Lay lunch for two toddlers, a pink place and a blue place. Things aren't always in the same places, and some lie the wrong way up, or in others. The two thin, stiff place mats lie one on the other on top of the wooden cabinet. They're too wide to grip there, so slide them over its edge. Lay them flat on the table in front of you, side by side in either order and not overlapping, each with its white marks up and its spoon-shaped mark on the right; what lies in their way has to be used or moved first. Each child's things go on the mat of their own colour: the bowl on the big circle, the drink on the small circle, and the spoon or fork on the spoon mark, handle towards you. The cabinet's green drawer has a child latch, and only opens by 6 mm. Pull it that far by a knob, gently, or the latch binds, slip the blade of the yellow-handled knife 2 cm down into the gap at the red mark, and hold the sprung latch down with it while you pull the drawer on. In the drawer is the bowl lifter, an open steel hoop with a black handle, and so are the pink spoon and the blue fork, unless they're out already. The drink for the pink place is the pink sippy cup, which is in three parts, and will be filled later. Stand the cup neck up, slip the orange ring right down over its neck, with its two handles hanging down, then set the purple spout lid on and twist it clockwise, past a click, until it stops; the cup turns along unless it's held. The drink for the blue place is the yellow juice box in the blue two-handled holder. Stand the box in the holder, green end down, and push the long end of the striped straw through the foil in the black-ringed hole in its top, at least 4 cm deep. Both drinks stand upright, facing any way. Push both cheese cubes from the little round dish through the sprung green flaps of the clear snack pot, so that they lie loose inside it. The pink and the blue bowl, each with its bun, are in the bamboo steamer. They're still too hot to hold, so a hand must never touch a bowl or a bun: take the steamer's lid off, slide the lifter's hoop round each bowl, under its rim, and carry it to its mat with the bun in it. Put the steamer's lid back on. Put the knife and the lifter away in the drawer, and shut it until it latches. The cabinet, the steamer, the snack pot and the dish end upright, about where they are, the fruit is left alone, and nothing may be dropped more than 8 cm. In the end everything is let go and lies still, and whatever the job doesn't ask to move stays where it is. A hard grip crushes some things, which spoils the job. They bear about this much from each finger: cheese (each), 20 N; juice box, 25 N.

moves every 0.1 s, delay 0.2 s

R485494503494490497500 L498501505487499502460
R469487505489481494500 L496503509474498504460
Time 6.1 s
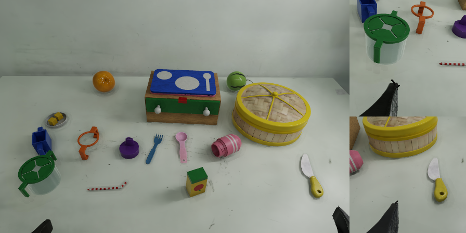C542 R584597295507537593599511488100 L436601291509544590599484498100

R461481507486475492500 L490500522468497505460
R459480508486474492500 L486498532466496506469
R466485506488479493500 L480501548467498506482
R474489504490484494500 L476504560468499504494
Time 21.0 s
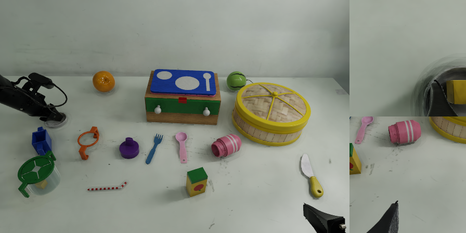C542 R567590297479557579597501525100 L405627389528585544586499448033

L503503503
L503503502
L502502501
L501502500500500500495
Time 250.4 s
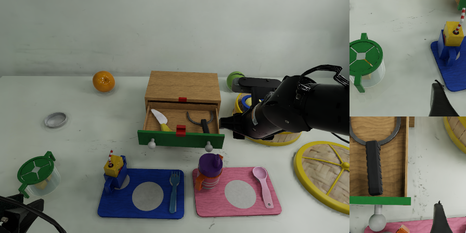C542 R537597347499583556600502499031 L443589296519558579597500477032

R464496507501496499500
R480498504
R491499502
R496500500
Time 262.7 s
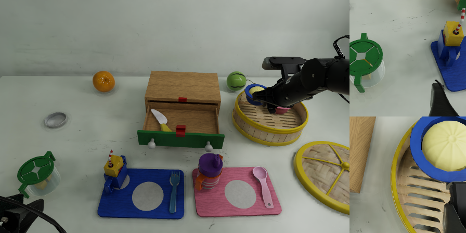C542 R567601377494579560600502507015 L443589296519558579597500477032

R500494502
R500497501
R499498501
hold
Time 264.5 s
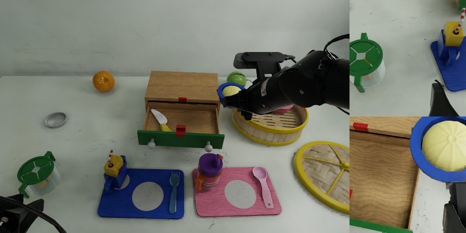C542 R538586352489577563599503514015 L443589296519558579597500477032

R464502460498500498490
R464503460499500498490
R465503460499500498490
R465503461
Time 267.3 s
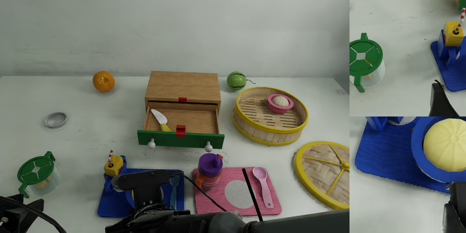C542 R488618303484585551597505523015 L443589296519558579597500477032

R505502503
R504500503
R503500503
R503500502
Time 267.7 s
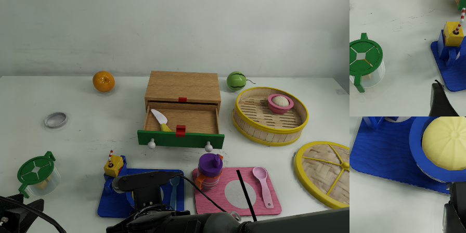C542 R488619304485585551597503523015 L443589296519558579597500477032

R502500501
hold
hold
hold
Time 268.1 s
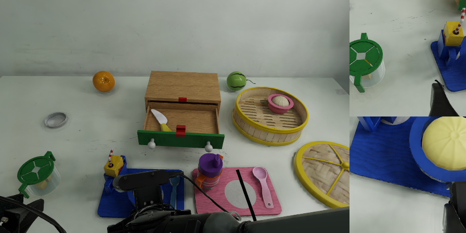C542 R489619304486585552597502522015 L443589296519558579597500477032

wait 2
R502501493
R504501486
R505501479
R507500475
R506498475
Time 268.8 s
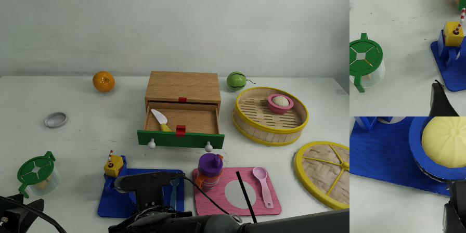C542 R490620302487585552598502521015 L443589296519558579597500477032

R505497476500499500490
R505497477
R504497478
R504493483
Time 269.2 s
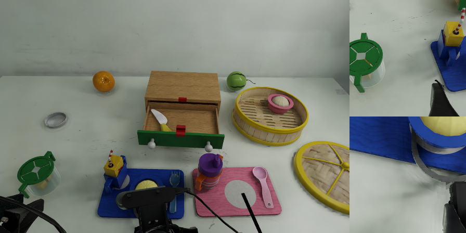C542 R492620296488585552598501520015 L443589296519558579597500477032

R503488487501499500490
R502476489503499501490
R503467489505499501490
R507465493504499502490
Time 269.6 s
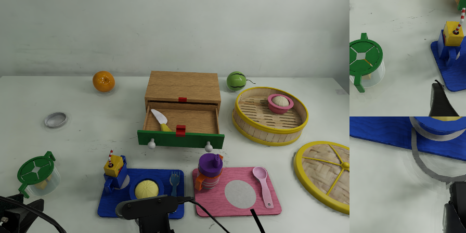C542 R493617292489584554598500521015 L443589296519558579597500477032

R510466499503499502490
R522467512502499502490
R535468523501500500490
R548467533500501499490
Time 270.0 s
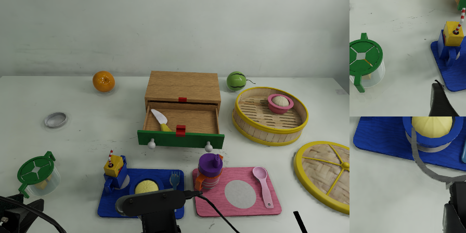C542 R496605292486580558598502521015 L443589296519558579597500477032

R553466537500501499490
R556468539500501499490
R557470540
R557478541500499500490
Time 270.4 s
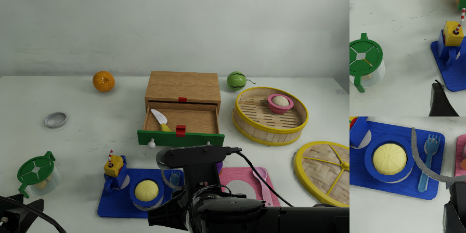C542 R513594306489580559599501517015 L443589296519558579597500477032

R556485542500499501490
R554492543501499501490
R554495544
R554497545502498502490
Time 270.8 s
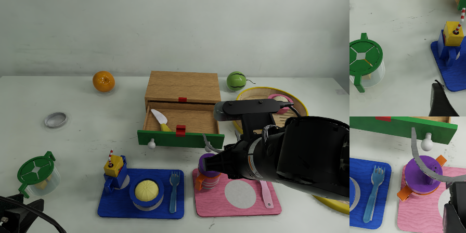C542 R535588322494581559599499512015 L443589296519558579597500477032

R553497546503498502490
R552500548503498502490
R551502550504499502490
R551506553505499502490
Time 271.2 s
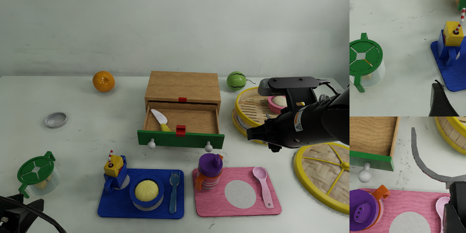C542 R556589337495582558600499510015 L443589296519558579597500477032

R551509554505499502490
R552512554506500502490
R552514554506501502490
R547515549506501501490
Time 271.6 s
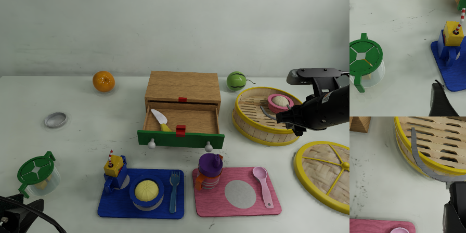C542 R575595352494582557600501509015 L443589296519558579597500477032

R541515544506501500490
R525515530506500499490
R512515519505500499490
R504507512505501500490
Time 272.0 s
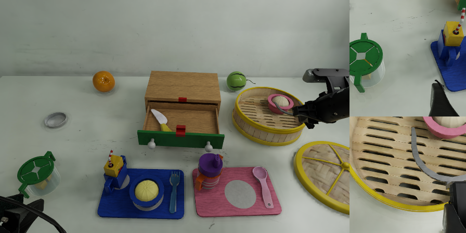C542 R589603364494581558600502508015 L443589296519558579597500477032

R501501508505501500490
R501498506504501500490
R501497505503501500490
R501498504503501500490
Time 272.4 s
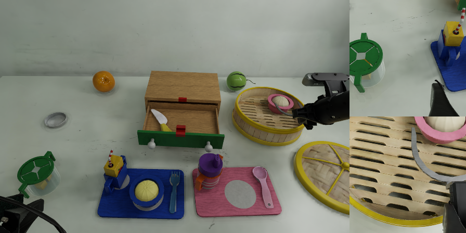C542 R589606366493580559600502508015 L443589296519558579597500477032

R501497504503501500490
R501498503
R501499502
hold
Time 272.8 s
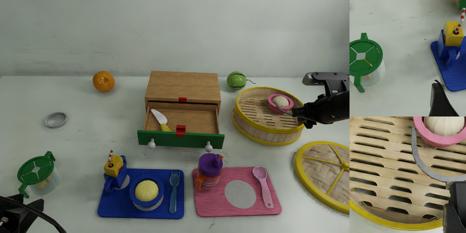C542 R589605367493579561600502508015 L443589296519558579597500477032

hold
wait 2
R500502500496500499490
R500505501492500499490
R499506502489500499490
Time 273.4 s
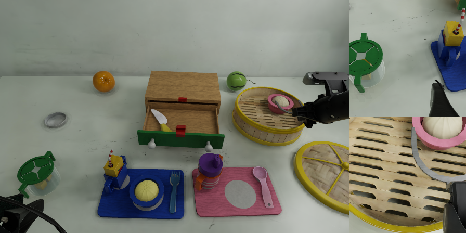C542 R590605367494579561600502507015 L443589296519558579597500477032

R498505502489500499490
R498505502488499499490
R497505502488499499490
R497505502488499499490
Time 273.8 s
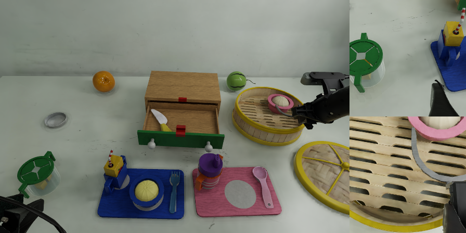C542 R591608368495586551600502506015 L443589296519558579597500477032

R496505502488499499490
R497505502488499499490
R497505501488499499490
R498502500491500499490
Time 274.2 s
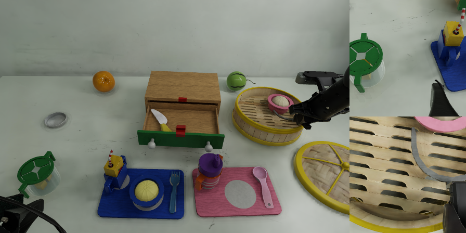C542 R591611369495592540600503506015 L443589296519558579597500477032

R498500499495500499490
R498498499
R498497500
R498497501
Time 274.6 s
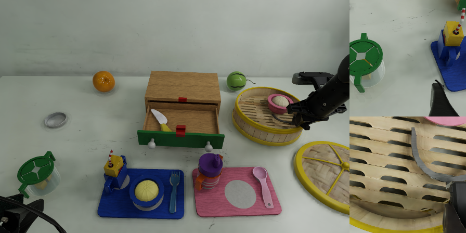C542 R591612369495594533600503506015 L443589296519558579597500477032

R498497501
R498498500
hold
hold
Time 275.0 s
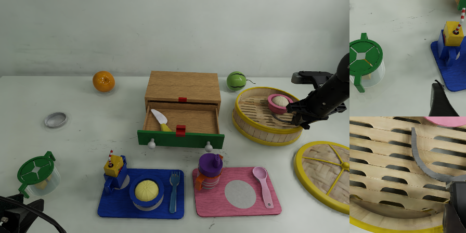C542 R590611369496594533600502506015 L443589296519558579597500477032

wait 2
R500500507503500500490
R499500512505500500490
R498501517507500500490
R498501520508500500490
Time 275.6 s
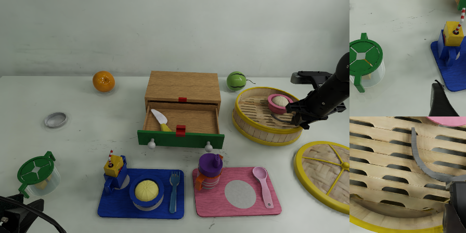C542 R590612370496594533600502506015 L443589296519558579597500477032

R498501522509500500490
R498500522509500501490
R497500522509499501490
R497500521509499501490
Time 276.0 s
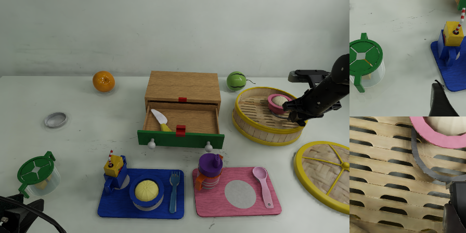C542 R590613374497592539600501506015 L443589296519558579597500477032

R498499516510500501490
R499497510510500501490
R499497505510500501490
R500496500510500501490
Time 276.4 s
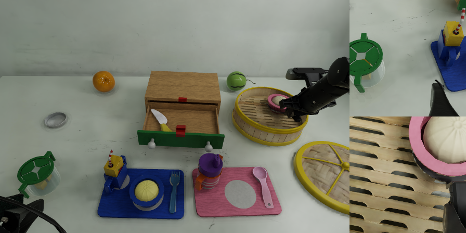C542 R589613380496588548600501507015 L443589296519558579597500477032

R501493500511500501490
R501492501512500501490
R502489501509501501490
R504486501507501500490
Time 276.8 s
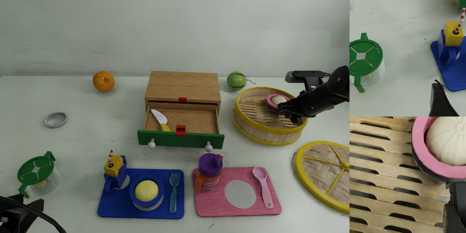C542 R588614380494583555600502509015 L443589296519558579597500477032

R504481500505501500490
R504479499504501500490
R504474498504502500490
R504468497505502500490
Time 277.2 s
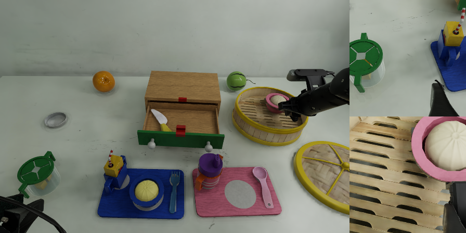C542 R587611380493581559600502509015 L443589296519558579597500477032

R505465497506502500490
R505465498507501500490
R505475498505501500490
R505484499504501500490
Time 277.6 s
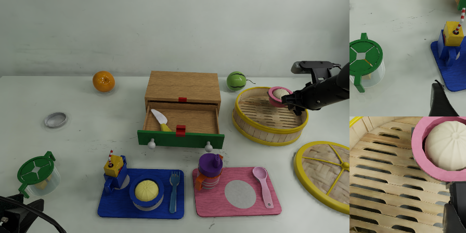C542 R587603379493578562600502509015 L443589296519558579597500477032

R505490500503501500490
R505492500
R504492500
R504492500503501500490
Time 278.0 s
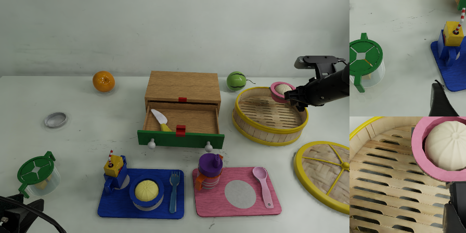C542 R588601379493578562600501509015 L443589296519558579597500477032

R504492500
R503495501
R502497502
R501498501
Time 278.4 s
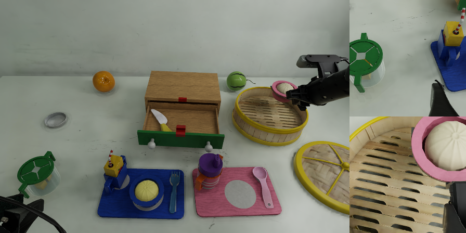C542 R588599379493577564600502508015 L443589296519558579597500477032

hold
hold
hold
hold
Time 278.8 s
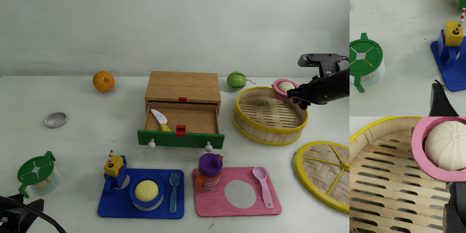C542 R589599379494576564600501508015 L443589296519558579597500477032

R491490486
R483480472499499501490
R475481460499497500490
R468488454499496500490
R466499449498495500490
R467503450498496500490
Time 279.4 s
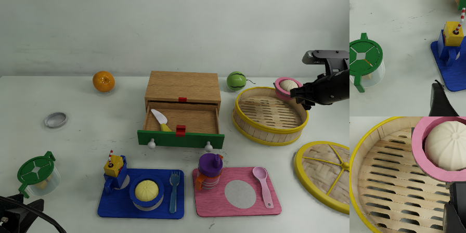C542 R583592368493576565600502509015 L443589296519558579597500477032

R468503451499496499490
R468501452500496499490
R469502452500496499490
R469502452500496499490
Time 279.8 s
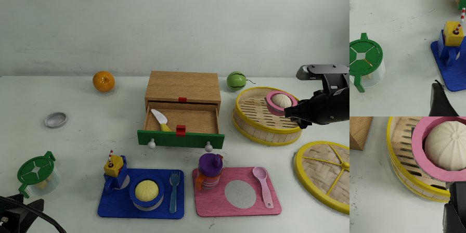C542 R572592350490577563599502514015 L443589296519558579597500477032

R470506453500497500490
R470508453500497500490
R471514454500497499490
R472518455500497499490
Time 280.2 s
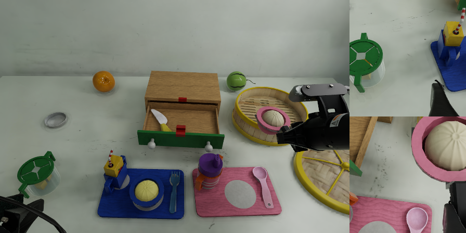C542 R562593333487577563598502517015 L443589296519558579597500477032

R474523457500497499490
R475527458500497499490
R475529461500497500490
R477530462500498500490
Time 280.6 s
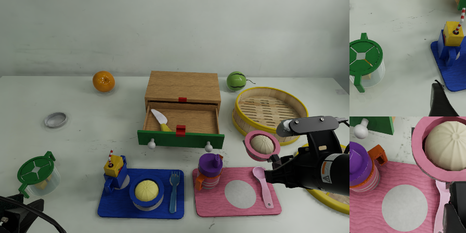C542 R554599319486577562598502521015 L443589296519558579597500477032

R484530472498499499490
R492530482498501497490
R500529493497501495490
R504528498496501494490
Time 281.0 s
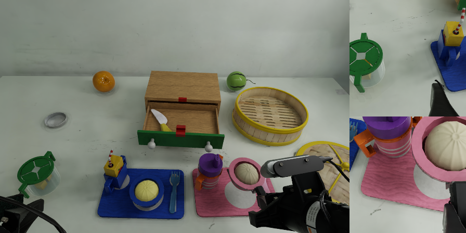C542 R545609307481577561597505524015 L443589296519558579597500477032

R504523501495500494490
R504519502495500494490
R505517502495501495490
R505516503495500495490
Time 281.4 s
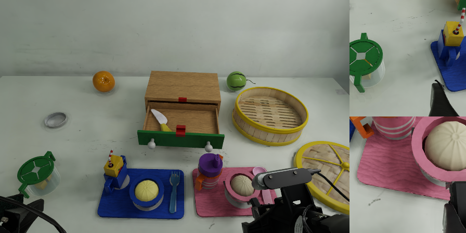C542 R545616305482581556597505524015 L443589296519558579597500477032

R504511504497500495490
R504507504498500495490
R504504503499501496490
R505504503500501496490
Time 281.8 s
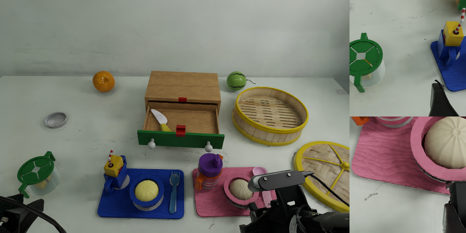C542 R545619305483583553597504525015 L443589296519558579597500477032

R505504503500501496490
R504504503500501496490
R504502503500501497490
R504501502
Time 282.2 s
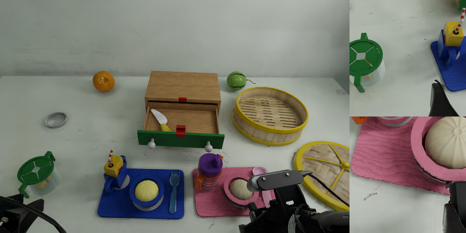C542 R545620305484584552597503524015 L443589296519558579597500477032

R503501501
R503501501
R502500501
hold
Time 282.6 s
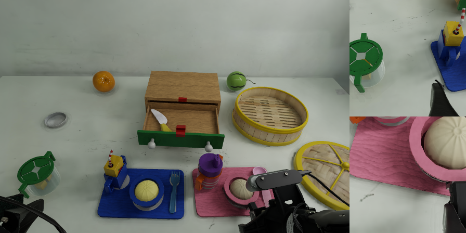C542 R545620306485584553597502524015 L443589296519558579597500477032

hold
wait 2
R502500492
R504500485
R506500479
